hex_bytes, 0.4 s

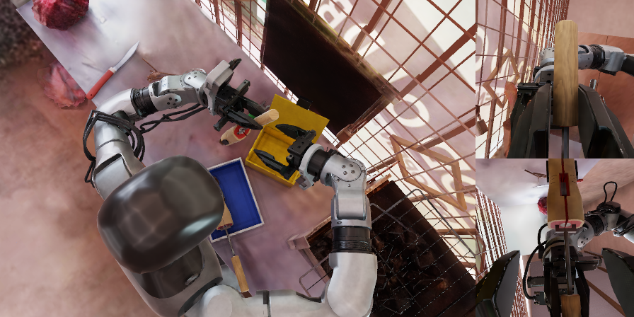R 62 647 206, -72 44 53, -64 -14 -75, 64. L 42 586 221, 73 -35 -58, -65 -12 -75, 18. Camera 867, 0 97 25, 100 0 0

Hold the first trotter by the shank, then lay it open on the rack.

82D85286D7F88907DC3458267B67F98248837D0FFF
